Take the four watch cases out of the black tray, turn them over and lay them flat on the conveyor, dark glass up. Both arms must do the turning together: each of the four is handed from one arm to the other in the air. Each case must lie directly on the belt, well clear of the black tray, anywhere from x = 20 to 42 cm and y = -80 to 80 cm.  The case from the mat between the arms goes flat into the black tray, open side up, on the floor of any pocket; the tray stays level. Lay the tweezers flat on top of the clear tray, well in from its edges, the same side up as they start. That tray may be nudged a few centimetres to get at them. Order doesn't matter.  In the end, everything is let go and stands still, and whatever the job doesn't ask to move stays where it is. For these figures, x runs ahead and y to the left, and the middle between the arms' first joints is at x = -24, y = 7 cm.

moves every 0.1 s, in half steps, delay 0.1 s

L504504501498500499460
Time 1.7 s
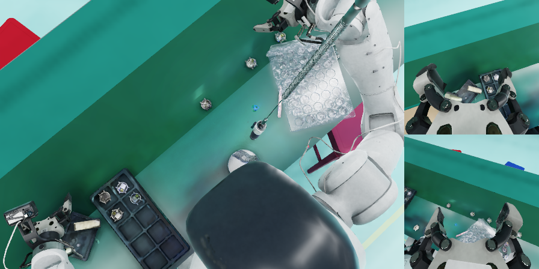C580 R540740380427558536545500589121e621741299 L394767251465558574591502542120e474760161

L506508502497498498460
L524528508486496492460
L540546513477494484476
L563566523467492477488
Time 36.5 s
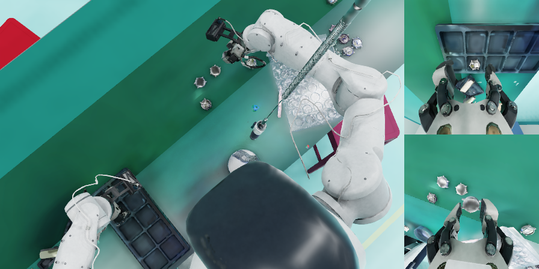C580 R524817377463593508549512586042e599732319 L434814248508599509565502424065e423720171

R512554517513498490490 L482558461486500512500
R507540508506500495490 L493542482494500505500
R502528501 L499528492
R500512500 L500512497
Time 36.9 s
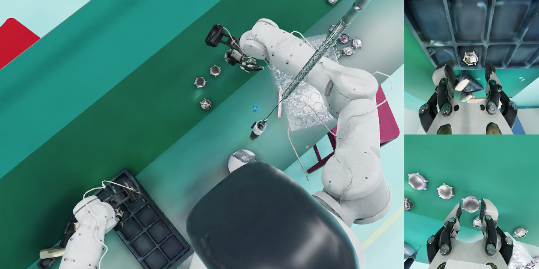C580 R526827380469594516548501588042e596735319 L430824241500600500564501423065e424722172

R500506500 L501506498
R500502500
hold
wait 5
R500504500 L501504498500500500478
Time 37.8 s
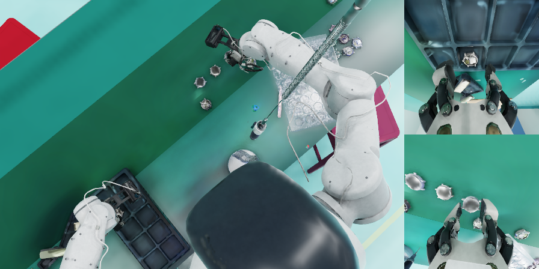C580 R526828380469594516548500588042e595736318 L430825241500600500564500423065e425723172

R500508500 L501508498500500500478
R500514500 L501512498500500500485
R500516500 L501514498
R501514498 L501514498
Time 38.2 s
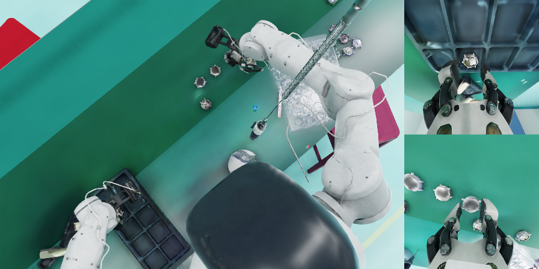C580 R526830380469594517548500588042e594736318 L430826241500600501564501423044e425724172

R501512498 L501512498
R501514498 L501512498
R500510497 L501510498
R498510499 L501508498
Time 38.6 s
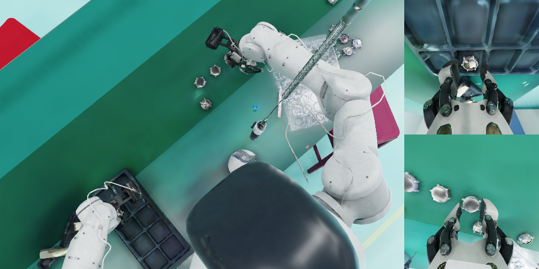C580 R526832380469594517548500588042e593737318 L430829241500600501564501423044e425725173

R500510500 L500510500
R500508500 L500510500
L500510500
L500508500
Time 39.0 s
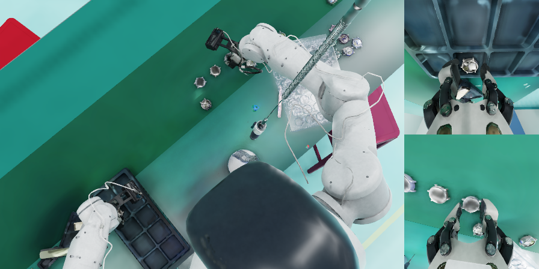C580 R526834380469594516548500588042e592738318 L430831241500600501564501423044e426726174

L501504498
hold
Le495494506
Le495494506
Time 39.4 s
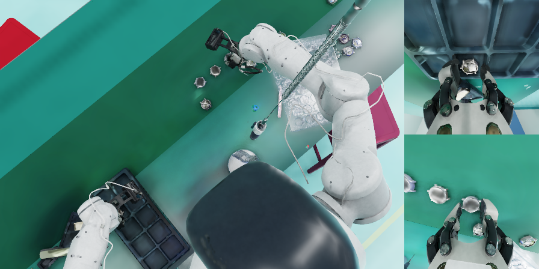C580 R526834380469594516548500588042e592738318 L430832240500600501564501423044e426726174

hold
hold
hold
hold
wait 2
